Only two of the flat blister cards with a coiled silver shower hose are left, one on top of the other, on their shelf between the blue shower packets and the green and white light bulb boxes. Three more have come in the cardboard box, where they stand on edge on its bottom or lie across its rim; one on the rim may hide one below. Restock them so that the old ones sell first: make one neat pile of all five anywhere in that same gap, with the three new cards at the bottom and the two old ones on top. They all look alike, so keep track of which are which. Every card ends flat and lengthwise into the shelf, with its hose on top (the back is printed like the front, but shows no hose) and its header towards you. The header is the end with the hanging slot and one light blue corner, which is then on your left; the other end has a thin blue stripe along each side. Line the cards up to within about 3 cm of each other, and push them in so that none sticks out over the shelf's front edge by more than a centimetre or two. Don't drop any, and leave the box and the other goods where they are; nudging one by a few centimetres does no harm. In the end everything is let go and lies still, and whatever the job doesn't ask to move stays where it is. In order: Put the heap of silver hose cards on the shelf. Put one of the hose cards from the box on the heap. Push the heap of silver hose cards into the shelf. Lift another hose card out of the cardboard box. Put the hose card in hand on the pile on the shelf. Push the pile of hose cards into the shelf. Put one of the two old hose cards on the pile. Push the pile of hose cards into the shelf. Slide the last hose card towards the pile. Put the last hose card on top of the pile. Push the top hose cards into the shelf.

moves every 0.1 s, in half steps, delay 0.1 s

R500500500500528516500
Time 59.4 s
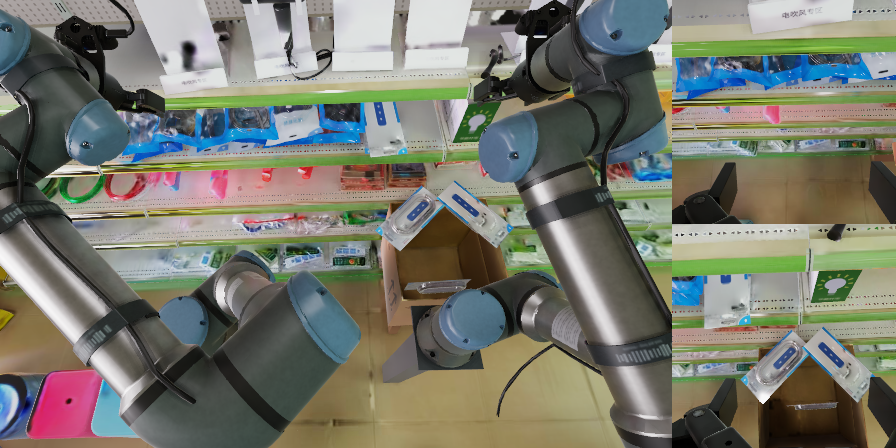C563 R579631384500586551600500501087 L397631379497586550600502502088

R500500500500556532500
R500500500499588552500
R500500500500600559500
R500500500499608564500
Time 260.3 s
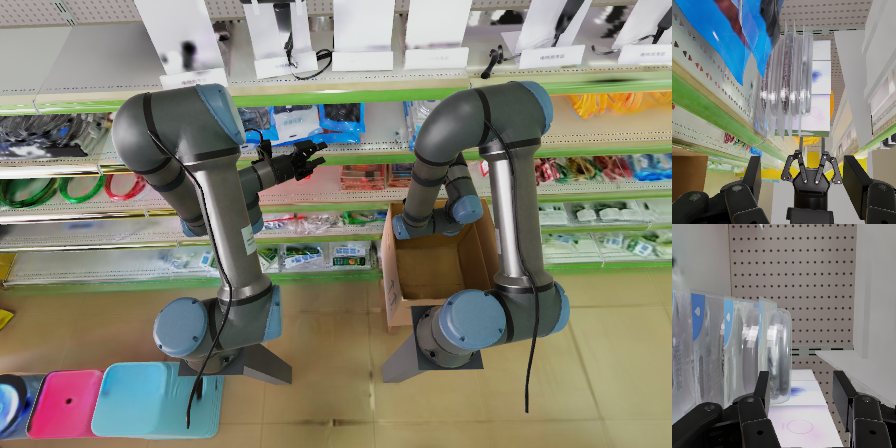C563 R573707441487500599500400500045 L487708416584515553513401508058

R500486470
R500488468
R502488470
R502488472
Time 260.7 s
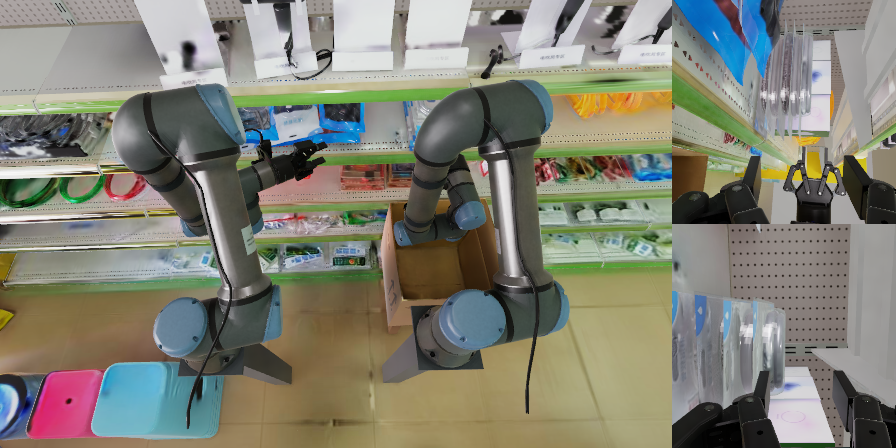C563 R574705435487500599500400500045 L487708416584515553513401508058

R500492484
R500486486500500500514
R500480486500500500514
R501472480500500500513
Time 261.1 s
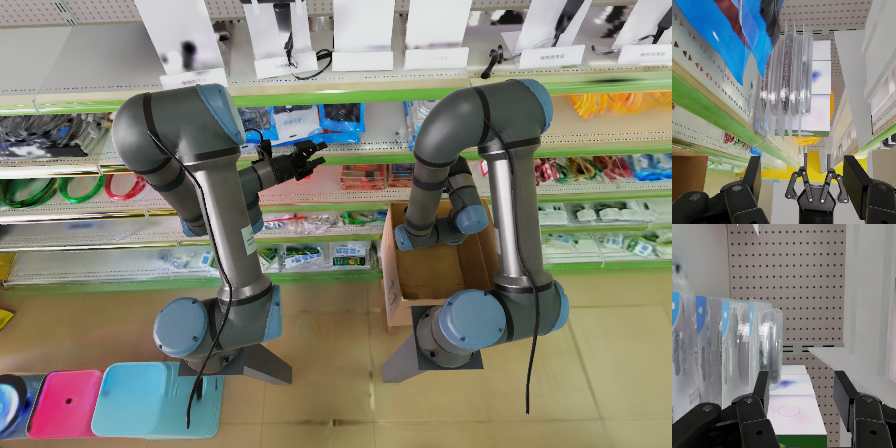C563 R574704432487500599500400500046 L487708416584515553513401508058

R501472480
R501472478
R501472478
R501472480
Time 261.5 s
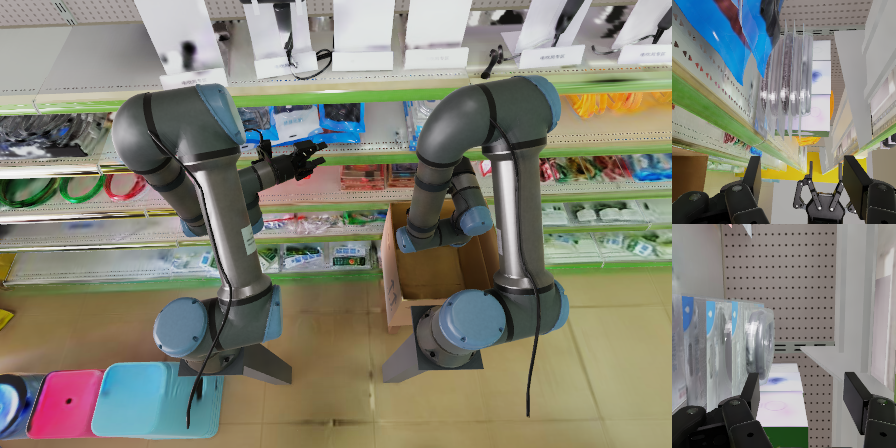C563 R574698428487500599500400500059 L487708416584515553513401508058

R500480486
R499490494
hold
hold
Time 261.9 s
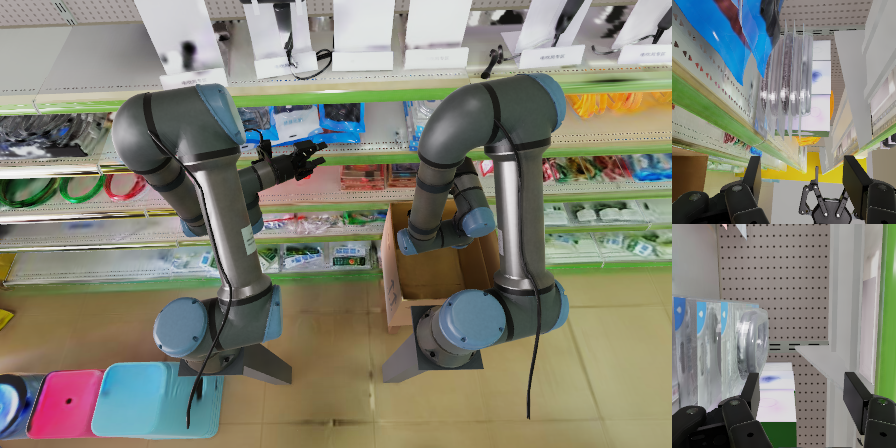C563 R574696426487500599500400500059 L487708416584515553513401508058

hold
hold
hold
hold
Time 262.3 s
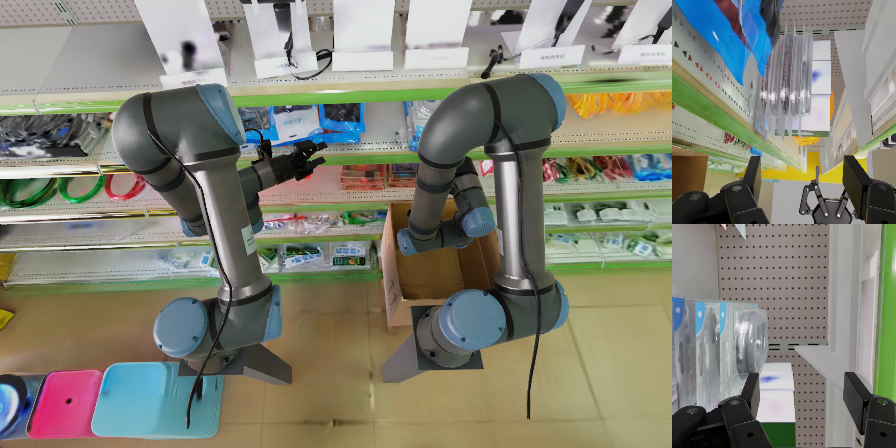C563 R574695426487500599500400500059 L487708416584515553513401508058

hold
hold
hold
hold
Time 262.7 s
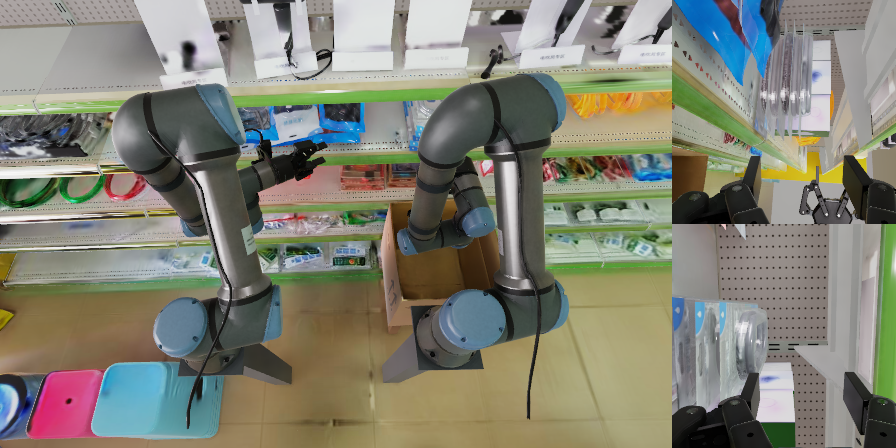C563 R574695426487500599500400500059 L487708416584515553513401508058

hold
hold
hold
hold
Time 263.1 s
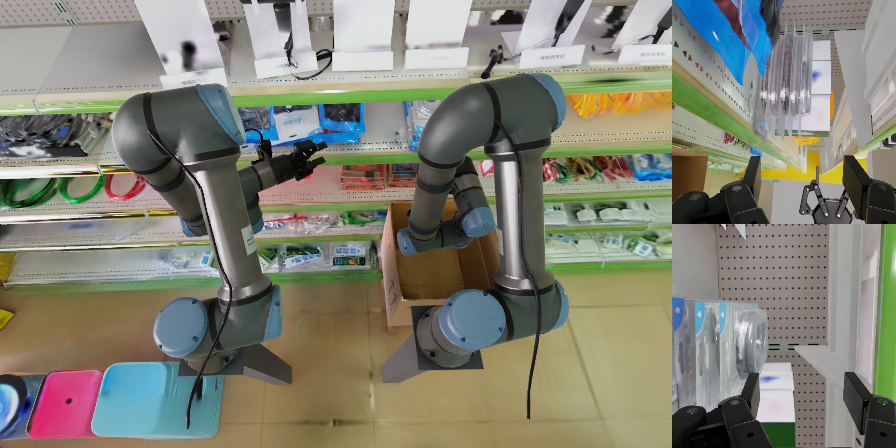C563 R574695426487500599500400500059 L487708416584515553513401508058

done
